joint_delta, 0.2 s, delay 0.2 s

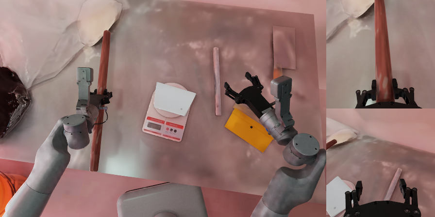R joints -4 9 34 -125 -3 49 51, 465 -326 210, 92 25 -29, 26 -97 -1, 70. L joints -42 33 51 -96 -83 44 46, 575 127 71, 71 -16 -69, -21 -98 1, 29. Camera 230 -39 877, 28 -6 -96, -20 -98 0

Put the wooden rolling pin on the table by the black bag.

L460650530530606497179471
